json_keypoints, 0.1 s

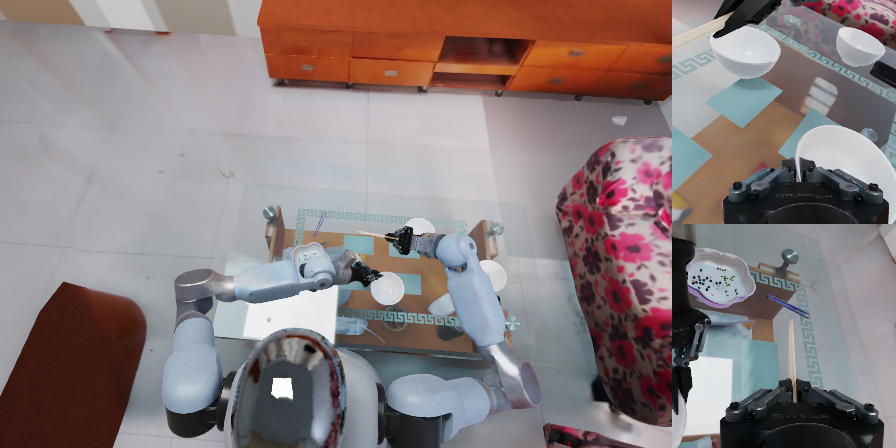R 516 -200 161, 41 55 -73, 90 -10 43, 5. L 410 -204 56, 23 -73 -65, -83 -49 25, 6. Camera 46 -43 1226, 43 1 -90, 8 -100 2
{"right": {"points": [467.8, -266.5, 248.5, 505.2, -198.8, 155.8, 527.8, -201.3, 166.6]}, "left": {"points": [382.2, -116.5, 133.6, 398.6, -210.2, 59.3, 420.7, -197.3, 52.6]}}

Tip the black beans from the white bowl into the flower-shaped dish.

{"right": {"points": [468.0, -266.5, 248.5, 507.8, -199.1, 157.1, 525.7, -201.0, 165.6]}, "left": {"points": [385.0, -116.4, 121.9, 403.9, -208.3, 46.4, 420.7, -198.5, 41.4]}}
